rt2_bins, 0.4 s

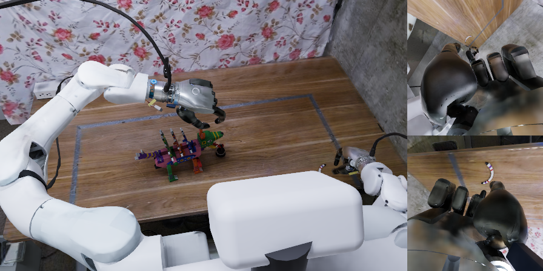R 368 -424 102, 22 27 -94, -77 64 0, 19, tips 3 -156 237, 4 -182 237, 9 -149 145, 31 -152 139, 49 -153 126. L 424 2 345, 5 -36 -93, 10 -92 37, 18, tips -31 157 224, -30 184 221, -17 158 128, 3 162 122, 21 171 111. Camera -174 120 1060, 61 -9 -78, -15 -99 0

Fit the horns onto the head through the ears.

0 124 122 98 127 129 126 198 128 128 128 128 128 128 128 128 128 128 128 128 128 128 128 128 128 128 128 128 128 199 128 128 128 128 129 128 128 128 128 128 128 128 128 128 128
